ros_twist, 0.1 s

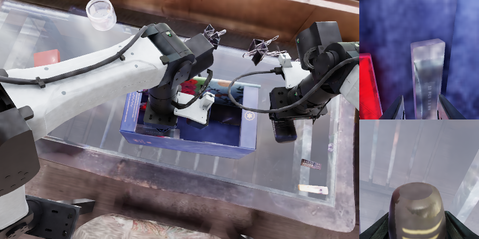R 352 -212 69, -1 0 -100, 30 -95 0, 47. L 271 59 56, -21 -3 -98, -97 -7 21, 30. Camera 124 4 625, 28 3 -96, 21 -98 3

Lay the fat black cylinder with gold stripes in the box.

right_twist: {linear: {x: -0.003, y: 0.007, z: 0.042}, angular: {x: 0.01, y: -0.04, z: 0.20}}
right_gripper: {position: 0.042}
left_twist: {linear: {x: 0.040, y: 0.004, z: -0.008}, angular: {x: 0.03, y: -0.40, z: 0.04}}
left_gripper: {position: 0.001}
